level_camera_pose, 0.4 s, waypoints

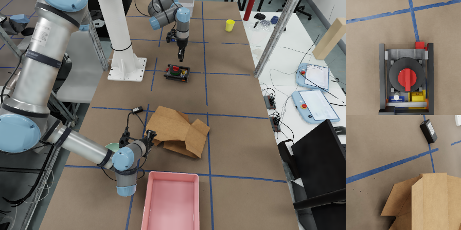R -104 873 450, 27 71 65, 29 -70 65, 50. L 58 836 1052, 0 100 0, 25 0 97, 34. Camera 1010, 0 82 57, 100 0 0
R474718362527571565529430565050 L515709513500600500525500597034

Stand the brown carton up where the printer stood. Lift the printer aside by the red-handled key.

R474724369526571566526429566050 L509717515500600500525500597035
